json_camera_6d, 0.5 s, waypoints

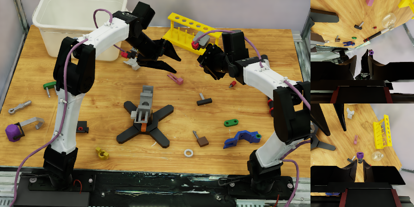R 175 -121 1440, -50 -16 85, 57 -80 19, 16. L 59 -131 1433, 62 48 61, 39 -87 29, 38. Camera 1199, 0 -64 -77
{"right": {"position": [0.175, -0.121, 1.440], "rotation": [-0.647, -0.582, -0.493, 0.573, -0.797, 0.190], "gripper": 0.016}, "left": {"position": [0.059, -0.131, 1.433], "rotation": [-0.678, -0.055, 0.733, 0.389, -0.873, 0.294], "gripper": 0.038}}

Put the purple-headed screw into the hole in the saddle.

{"right": {"position": [0.156, -0.110, 1.447], "rotation": [-0.654, -0.482, -0.582, 0.476, -0.861, 0.178], "gripper": 0.000}, "left": {"position": [0.089, -0.135, 1.439], "rotation": [-0.613, -0.139, 0.778, 0.444, -0.875, 0.194], "gripper": 0.038}}
